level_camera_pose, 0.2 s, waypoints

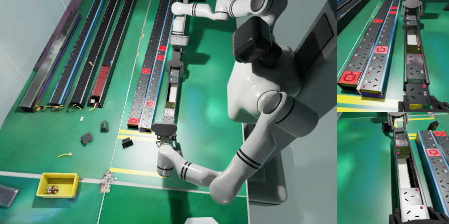R 32 944 809, -7 82 -57, -99 0 12, 61. L -9 956 450, 1 73 69, 100 3 -4, 49. Camera 1014, 0 86 51, 100 0 0
R508736452493582443401500512061 L498739363501573569600503496049

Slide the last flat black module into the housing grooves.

R508736452493582443401500513021 L498739363501572569600503496005
